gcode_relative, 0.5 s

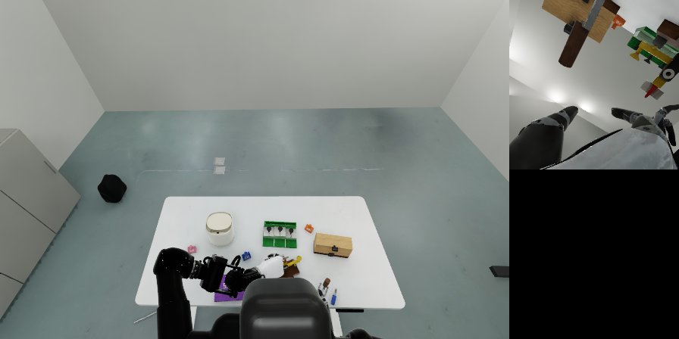R 224 -186 103, 98 -18 9, 20 85 -49, 38, tips -25 129 203, -32 183 214, -39 127 163, -60 130 156, -81 134 150. L 328 -24 71, 31 9 -95, 13 -99 -6, 31, tips 28 113 189, 30 180 200, 37 127 148, 58 132 141, 79 136 135. Camera -72 22 1126, 69 1 -73, -2 -100 -3

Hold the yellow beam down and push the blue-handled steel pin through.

T1 G91 G1 X-5.4 Y-25.8 Z-28.7 A14.2 B10.2 C-9.1 S35.4
T2 G91 G1 X0.0 Y0.0 Z0.0 A0.0 B0.0 C0.0 S36.6
